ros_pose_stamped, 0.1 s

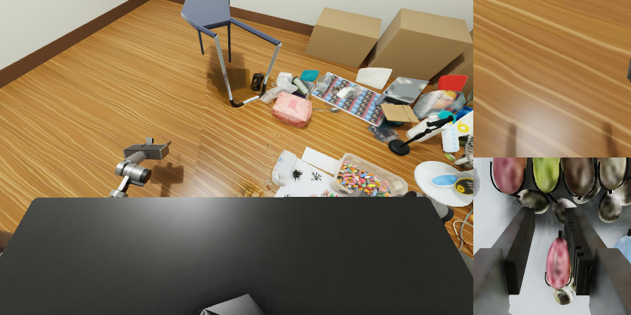R 260 -563 17, 1 -1 -100, -66 -75 0, 17. L 601 392 116, 76 0 -65, 0 -100 -1, 92. Base. Camera 144 -1 833, 46 -1 -89, 0 -100 1
right_pose: {position: {x: 0.2603, y: -0.5633, z: 0.0170}, orientation: {x: 0.935, y: -0.353, z: 0.004, w: 0.001}}
right_gripper: {position: 0.0172}
left_pose: {position: {x: 0.6009, y: 0.3923, z: 0.1156}, orientation: {x: -0.908, y: 0.005, z: -0.419, w: 0.004}}
left_gripper: {position: 0.0920}
base: {forward: 0.0000, left: 0.0000, turn_left: 0.000}

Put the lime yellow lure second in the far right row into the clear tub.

right_pose: {position: {x: 0.2665, y: -0.5667, z: 0.0155}, orientation: {x: 0.935, y: -0.354, z: 0.004, w: 0.000}}
right_gripper: {position: 0.0173}
left_pose: {position: {x: 0.6009, y: 0.3924, z: 0.1157}, orientation: {x: -0.908, y: 0.005, z: -0.419, w: 0.005}}
